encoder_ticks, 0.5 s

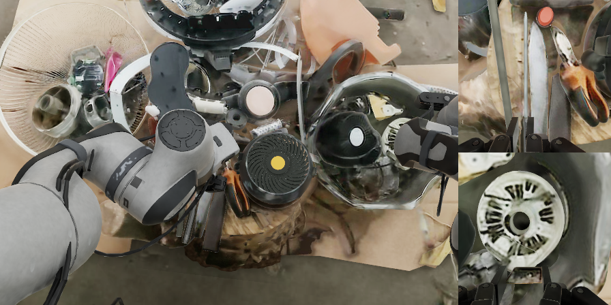R joints -18 48 3 -108 -7 156 -11, 585 -454 -96, 0 -1 -100, 0 -100 1, 40. L joints -7 8 -22 -144 4 149 -28, 400 76 82, -3 0 -100, -10 -100 0, 13. Camera 196 -17 1104, 27 3 -96, 11 -99 0
1842,2599,2087,815,1971,3826,1926,40,1973,2139,1797,414,2096,3745,1735,13

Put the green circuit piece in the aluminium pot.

1841,2634,2088,834,1973,3843,1926,0,1970,2200,1809,421,2147,3788,1701,13
